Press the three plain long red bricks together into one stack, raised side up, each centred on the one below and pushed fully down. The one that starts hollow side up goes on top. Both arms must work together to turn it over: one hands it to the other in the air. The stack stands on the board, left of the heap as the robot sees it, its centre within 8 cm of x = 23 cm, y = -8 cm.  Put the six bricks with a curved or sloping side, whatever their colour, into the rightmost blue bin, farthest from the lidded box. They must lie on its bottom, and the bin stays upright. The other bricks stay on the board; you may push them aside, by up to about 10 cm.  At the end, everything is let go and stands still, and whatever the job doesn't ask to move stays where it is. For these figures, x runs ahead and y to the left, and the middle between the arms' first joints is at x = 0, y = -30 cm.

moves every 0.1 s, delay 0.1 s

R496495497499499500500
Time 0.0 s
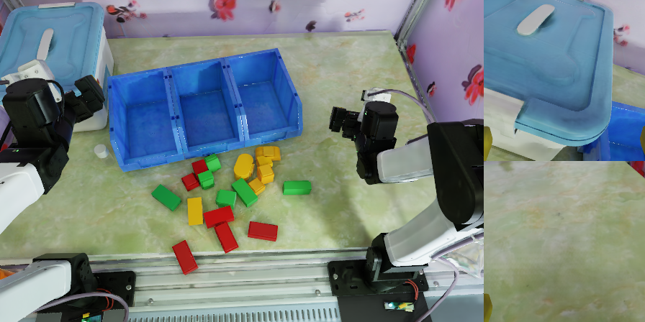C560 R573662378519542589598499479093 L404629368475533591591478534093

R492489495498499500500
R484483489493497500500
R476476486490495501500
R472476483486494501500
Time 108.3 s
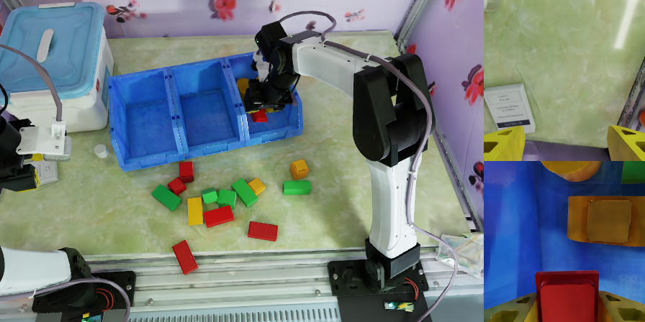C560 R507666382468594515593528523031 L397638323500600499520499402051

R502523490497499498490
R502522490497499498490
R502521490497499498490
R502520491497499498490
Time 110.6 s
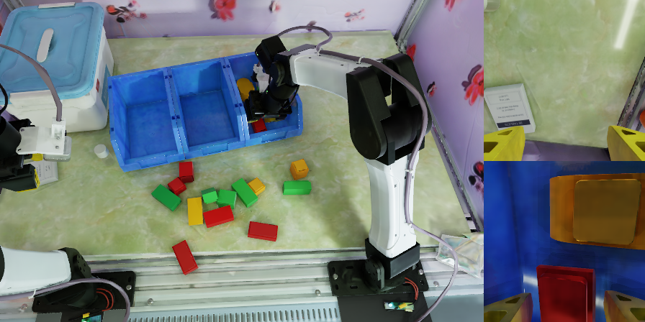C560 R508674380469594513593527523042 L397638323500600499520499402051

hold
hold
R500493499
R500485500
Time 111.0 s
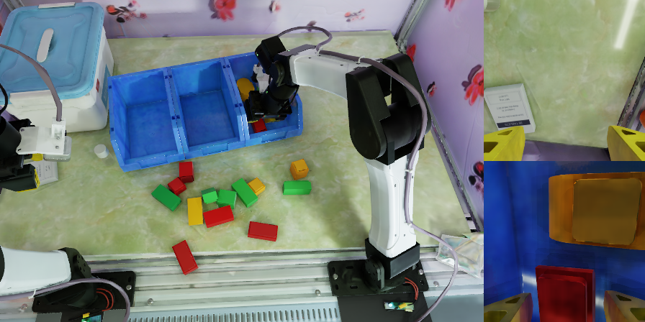C560 R508674380469594513593527523042 L397638323500600499520499402051

R499474502
R498462505
R498454507503500502500
R500451506503500502500
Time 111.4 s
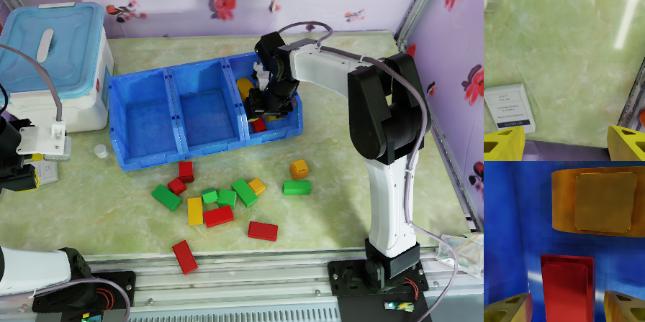C560 R508669380470595511594527522042 L397638323500600499520499402051

R503446502503498504500
R505440499505496507500
R507431488506494510500
R508421479508493512500
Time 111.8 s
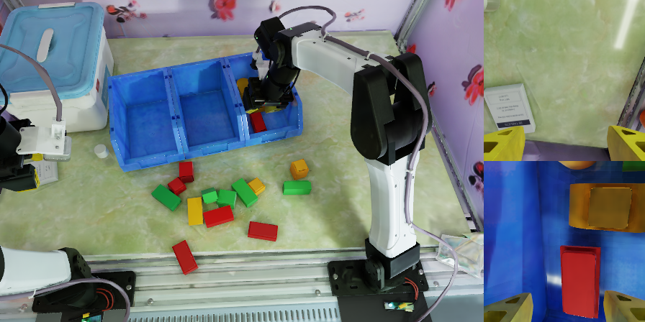C560 R508661379469595509593528524042 L397638323500600499520499402051

R506432484508494511500
R501446476507495509500
R496465468504495507500
R492476461502496506500
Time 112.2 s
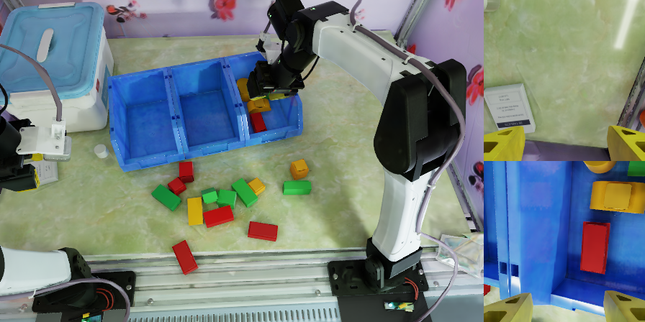C560 R510646373462591514590533530042 L397638323500600499520499402051

R486474460504496506500
R480474462506497506500
R478475467508499506500
R477479472509502505500
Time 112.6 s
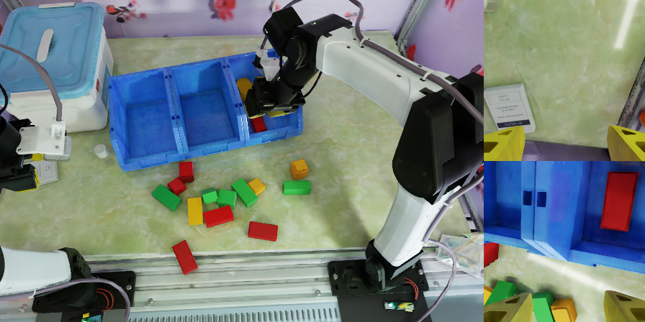C560 R506644358461592509588534534042 L397638323500600499520499402051

R477482476510504504500
R476484478510505502505
R476485479510507502505
R476487480511508501505
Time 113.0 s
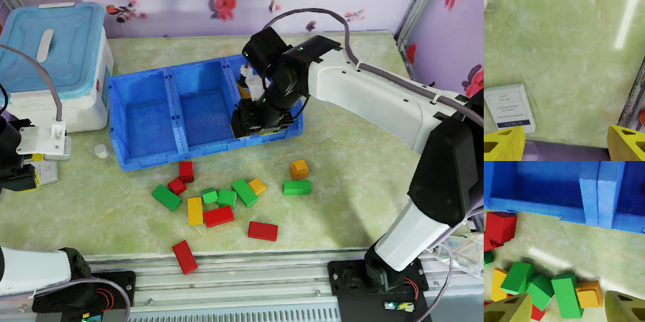C560 R498645346463593510588531536046 L397638323500600499520499402051

R477488480511509500500
R476489481511511499500
R476489483511512498500
R476491483511513497500
